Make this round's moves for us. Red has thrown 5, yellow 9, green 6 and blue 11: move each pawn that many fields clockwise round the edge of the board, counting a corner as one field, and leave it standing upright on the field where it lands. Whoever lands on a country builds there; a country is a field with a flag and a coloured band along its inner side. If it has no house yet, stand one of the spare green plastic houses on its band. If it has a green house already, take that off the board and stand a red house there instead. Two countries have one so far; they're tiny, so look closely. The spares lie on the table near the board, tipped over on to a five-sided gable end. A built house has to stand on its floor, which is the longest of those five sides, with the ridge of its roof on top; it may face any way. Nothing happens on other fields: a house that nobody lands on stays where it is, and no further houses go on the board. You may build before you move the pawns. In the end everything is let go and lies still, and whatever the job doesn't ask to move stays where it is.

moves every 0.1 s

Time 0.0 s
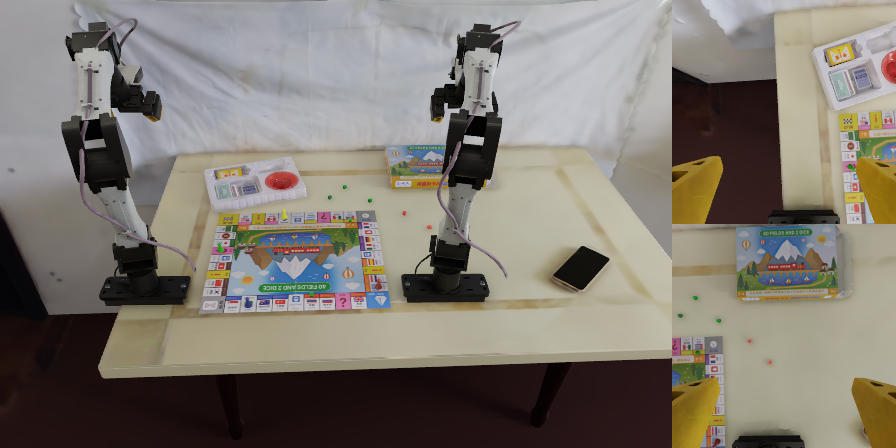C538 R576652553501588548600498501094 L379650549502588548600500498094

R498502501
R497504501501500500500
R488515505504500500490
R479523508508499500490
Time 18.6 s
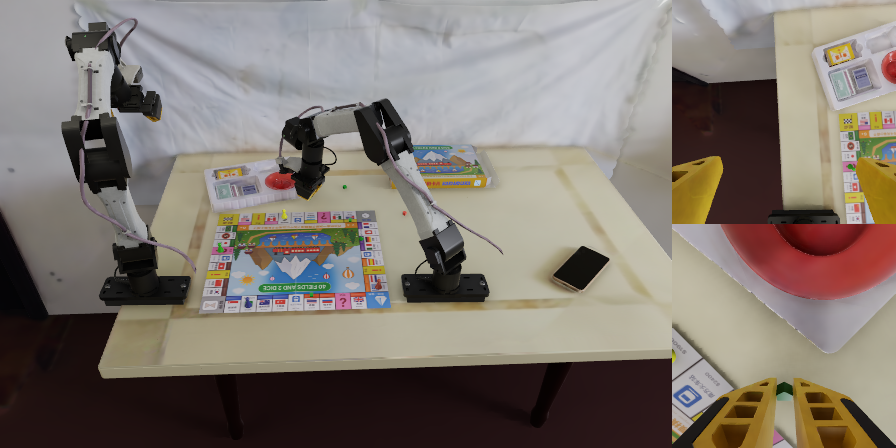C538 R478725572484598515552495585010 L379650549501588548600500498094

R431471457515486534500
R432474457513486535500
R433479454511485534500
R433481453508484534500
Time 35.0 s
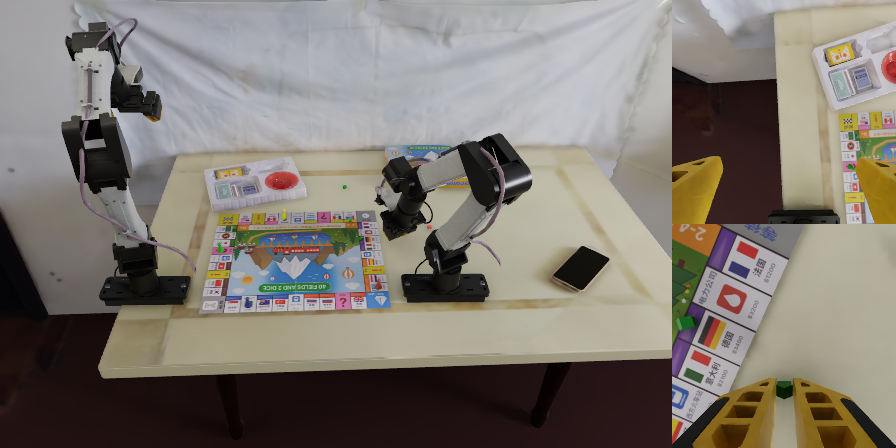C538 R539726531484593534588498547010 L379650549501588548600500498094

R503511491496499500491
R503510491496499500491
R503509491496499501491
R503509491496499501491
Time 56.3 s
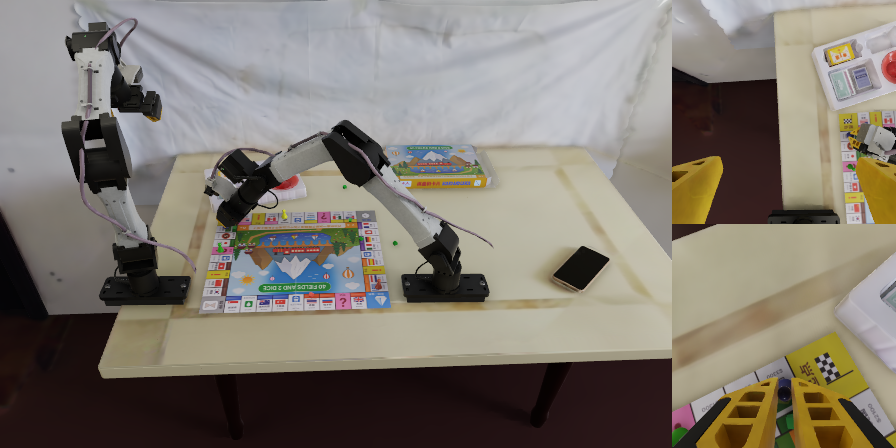C538 R424723545442577527540499592008 L379650549501588548600500498094

R499503498
R499503498
R500504498
R500504498
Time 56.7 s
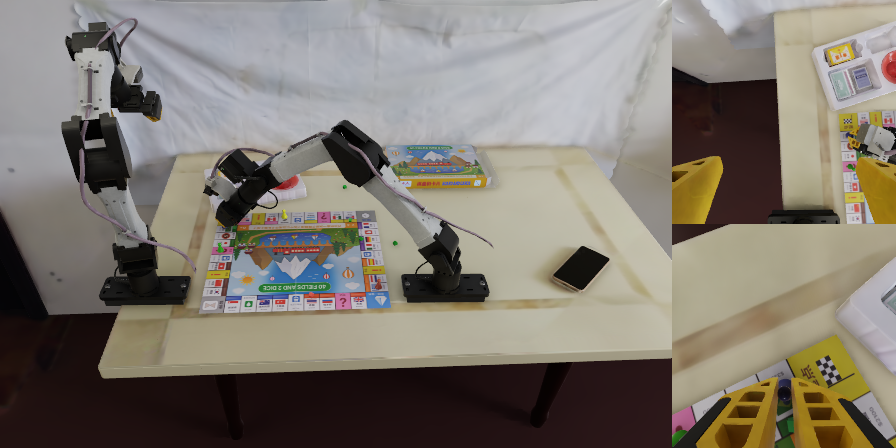C538 R424723545441576526540499592008 L379650549501588548600500498094

R501504498
R501503498
R501502498
R501502499
R501502499
R501502499
R501502499
R501502499
R501502499
R501502499
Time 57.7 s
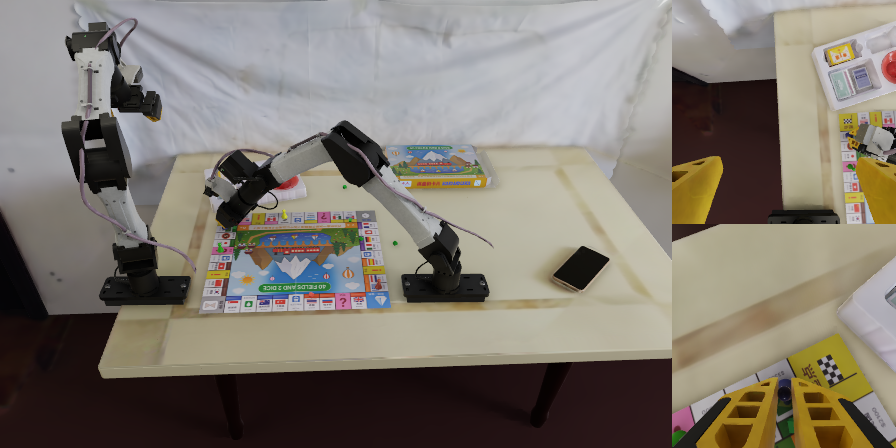C538 R424724545441576526540499592008 L379650549501588548600500498094

hold
hold
hold
R500500500500501500527
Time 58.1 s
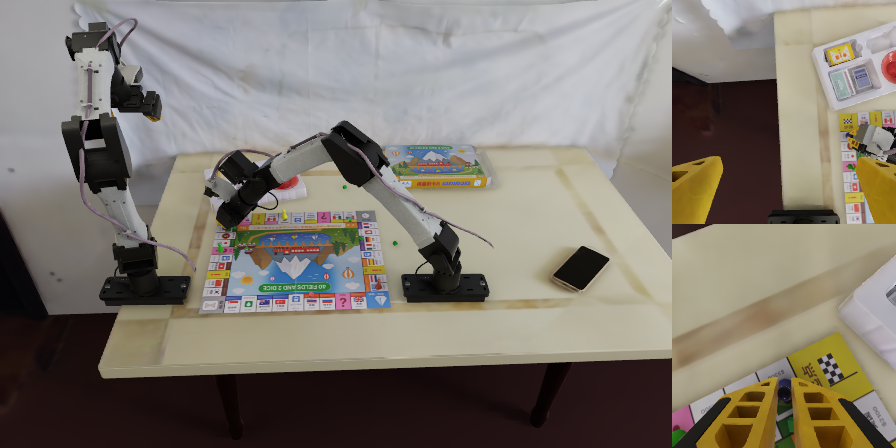C538 R424724545441577526540499592013 L379650549501588548600500498094

R500500500500501500527
R500500500500501500516
hold
hold
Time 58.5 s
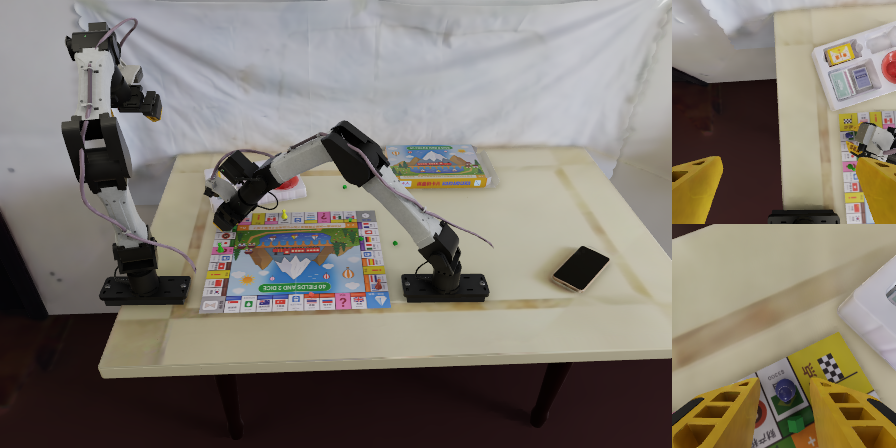C538 R424724545441577526540499592034 L379650549501588548600500498094

hold
R501496501
R501493501
R500485501
R500477500
R499474494501499501500
R496469490501498502500
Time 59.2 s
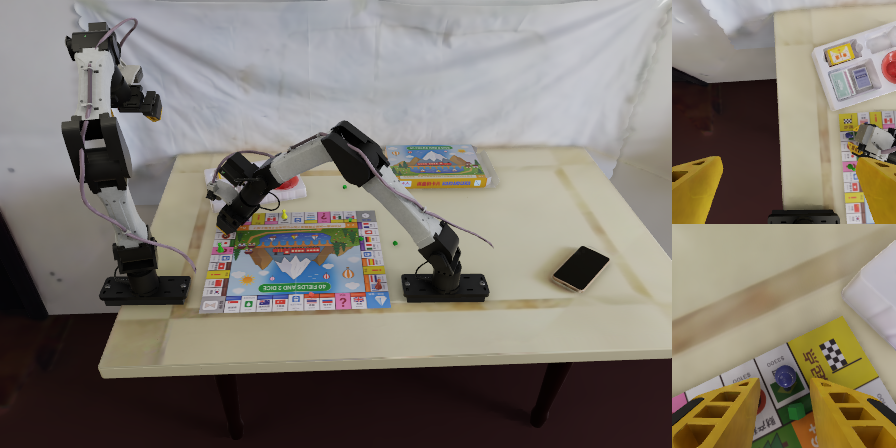C538 R427726543445580524540499592034 L379650549501588548600500498094

R499468471500495499500
R501466452499492497500
R500463442500490497500
R502465441500489497500
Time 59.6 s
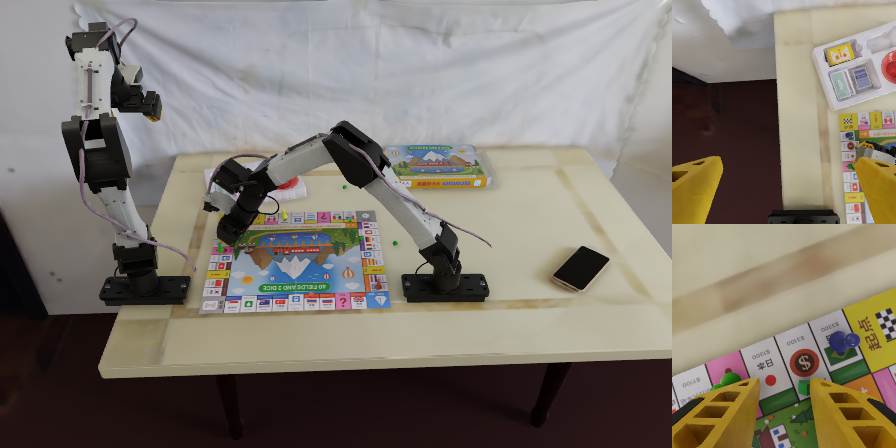C538 R429726529452586516531500595034 L379650549501588548600500498094

R502470460500493499500
R501474478501496500500
R500475492
R498474497502500503500
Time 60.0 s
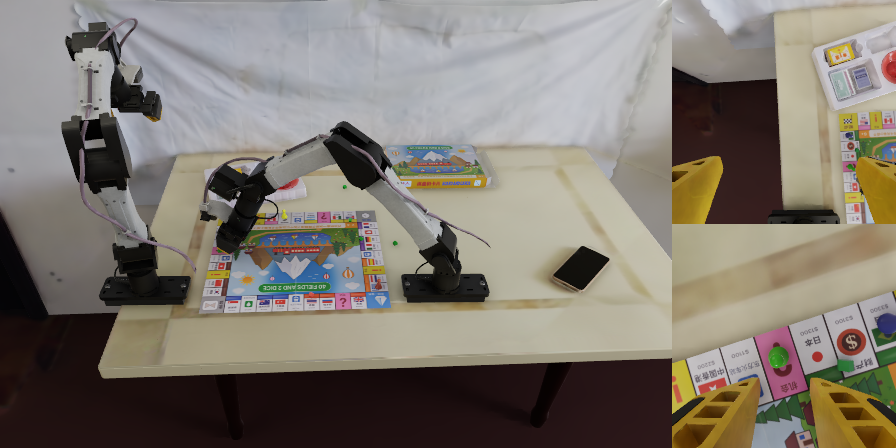C538 R430725521455589513526500596034 L379650549501588548600500498094

R496473498502500504500
R496473498502500504500
R496473498502500505500
R495473498502500505500
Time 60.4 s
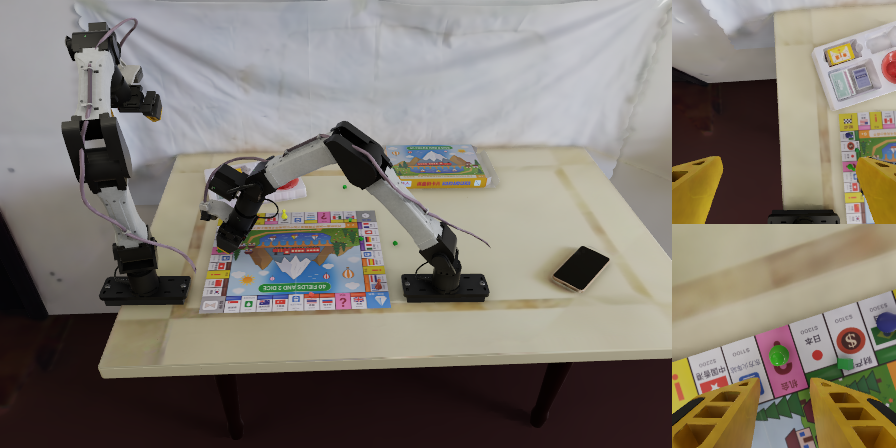C538 R430724521455588513526500596034 L379650549501588548600500498094

R496475498502500504500
R497483499501500503500
R498493500
hold
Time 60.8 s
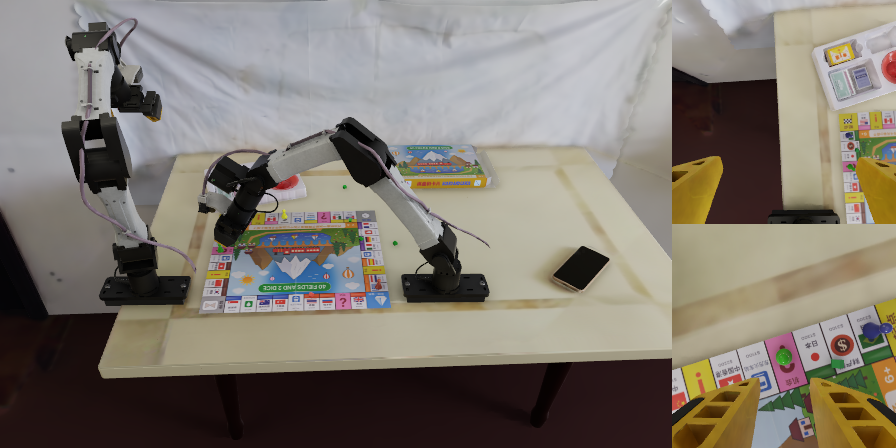C538 R430719520452587514526499596034 L379650549501588548600500498094

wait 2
R497505501
R495509502
R489513503
R483517504
R484522504
R491528501
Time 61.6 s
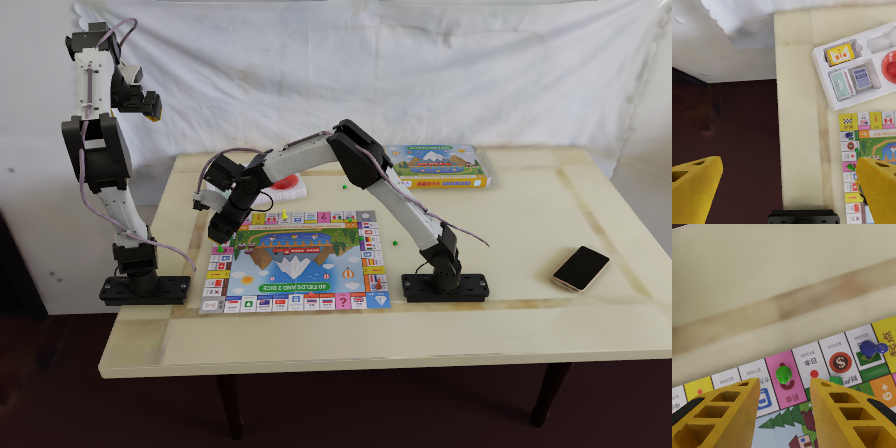C538 R426718521450585514526499596034 L379650549501588548600500498094

R496527500500500497500
R496522500
R496518500
R498518500
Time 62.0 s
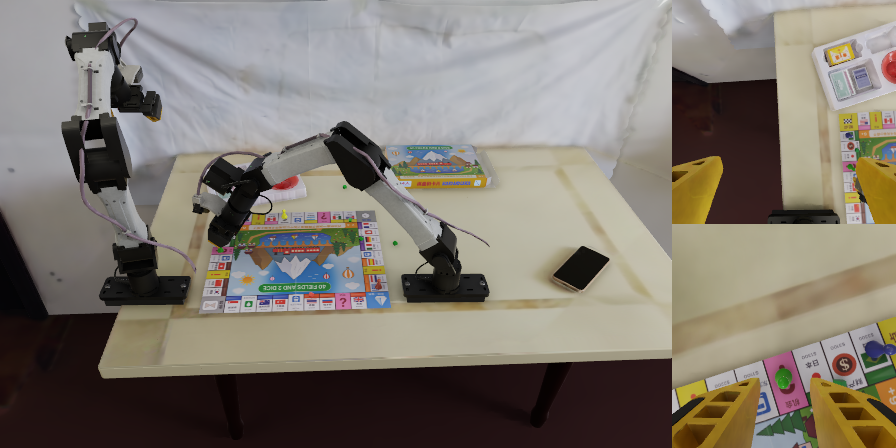C538 R425720521450585515527499596034 L379650549501588548600500498094

R498518500
R498518500
R499516500
R499510499
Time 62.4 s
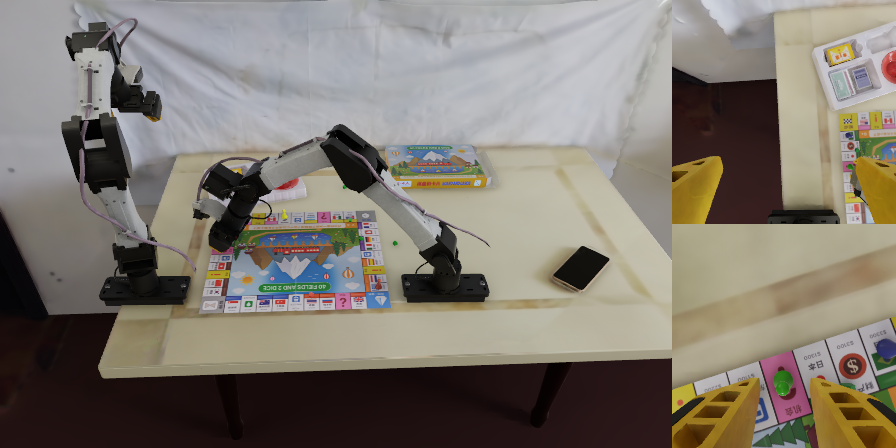C538 R425725521452587514527499596034 L379650549501588548600500498094

R498502500
R498498500
R499498500
hold
